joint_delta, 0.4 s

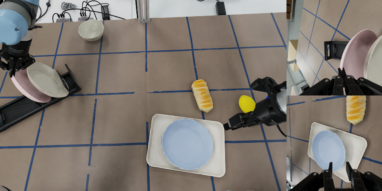R joints 60 -106 131 -96 -66 -42, 337 -286 161, -6 51 -86, 11 -85 -51, 34. L joints -80 -111 -87 -89 126 -28, 544 491 221, -34 56 -76, 39 -65 -65, 4. Camera 173 -15 785, 42 3 -91, -2 -100 -4

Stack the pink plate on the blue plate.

R600506482438557665501 L557578554410515570496
